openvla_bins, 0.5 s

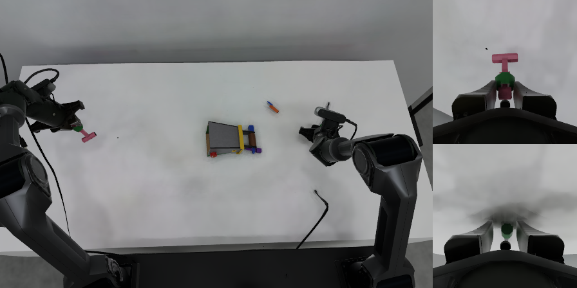R 347 -42 1024, 27 -28 92, -93 -33 17, 30. L -408 -58 882, 13 19 97, -89 46 2, 22. Camera 954, -2 -38 -93

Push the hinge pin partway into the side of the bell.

129 127 131 128 128 128 74 175 116 139 123 151 83 0
